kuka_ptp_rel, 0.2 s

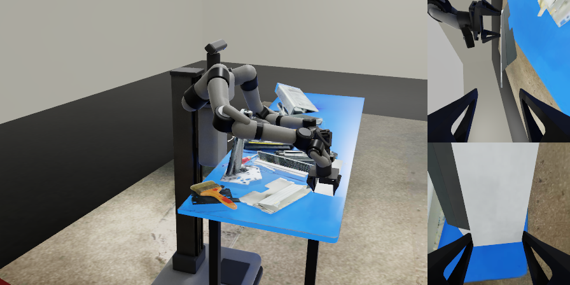R joints -44 53 -41 -88 -5 18 -72, 565 -268 85, 7 25 -97, 100 -9 5, 71. L joints -9 29 -19 -107 -61 -40 -19, 550 -17 153, 44 -86 -24, -4 25 -97, 63. Torso joints 589. Base. Camera 665 -1828 830, -31 89 -34, 94 33 0

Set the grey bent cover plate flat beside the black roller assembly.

R: PTP_REL {A1 -0.07, A2 0.00, A3 0.00, A4 -0.08, A5 0.02, A6 0.05, A7 0.02}
R: GRIP(30.3)
L: PTP_REL {A1 -0.30, A2 -1.06, A3 -0.45, A4 1.27, A5 -1.85, A6 0.21, A7 0.00}
L: GRIP(52.7)
SET_base({forward 0.1, left 0.0, turn_left 0.06})
